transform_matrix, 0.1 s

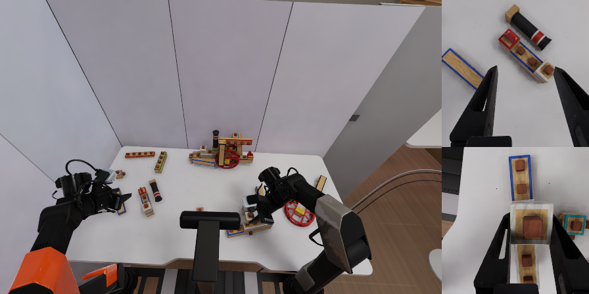R 196 -142 122, -11 51 -86, 99 16 -2, 31. L 243 339 185, 69 -20 -70, -27 -96 0, 52. Camera -100 -13 808, 70 -1 -72, 3 -100 4
right matrix: -0.128 0.986 -0.105 0.196 0.846 0.164 0.507 -0.142 0.517 -0.024 -0.856 0.122; gripper: 0.031
left matrix: 0.675 -0.274 0.685 0.243 -0.189 -0.962 -0.199 0.339 0.713 0.004 -0.701 0.185; gripper: 0.052

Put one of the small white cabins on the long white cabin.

right matrix: -0.161 0.980 -0.116 0.195 0.846 0.197 0.496 -0.142 0.509 -0.018 -0.860 0.111; gripper: 0.000
left gripper: 0.054
